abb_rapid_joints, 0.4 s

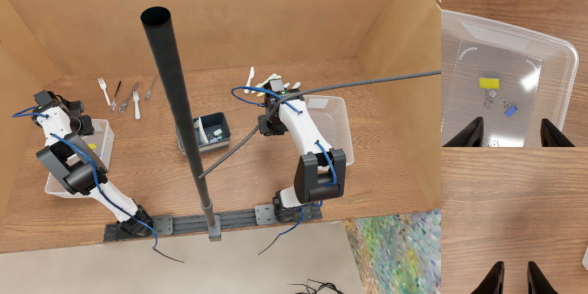R joints 5 79 66 -68 1 5, 268 -232 164, 16 0 -99, 0 -100 0, 19. L joints 34 102 84 -51 9 23, 357 455 147, 35 5 -94, 15 -99 0, 44. Camera -188 -23 965, 46 -2 -89, -9 -100 -2
T_ROB_R: MoveAbsJ [5.2,79.1,66.4,-67.7,0.6,4.7], vmax, fine, tool0;
T_ROB_R: g_MoveTo 19.2;
T_ROB_L: MoveAbsJ [33.6,101.9,84.0,-51.5,8.6,23.4], vmax, fine, tool0;
T_ROB_L: g_MoveTo 44.0;

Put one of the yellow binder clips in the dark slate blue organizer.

T_ROB_R: g_MoveTo 19.4;
T_ROB_L: MoveAbsJ [39.6,109.6,85.2,-43.5,13.2,31.1], vmax, fine, tool0;
T_ROB_L: g_MoveTo 44.8;
